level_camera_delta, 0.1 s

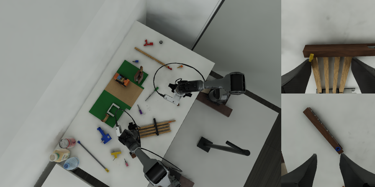R 237 1372 245, 6 99 9, -88 1 47, 36. L -22 1419 -11, 24 97 6, -21 -1 98, 65. Camera 1440, 0 99 17, 100 0 0

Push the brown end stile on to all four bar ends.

R493496499494477502501 L500500500500500500460
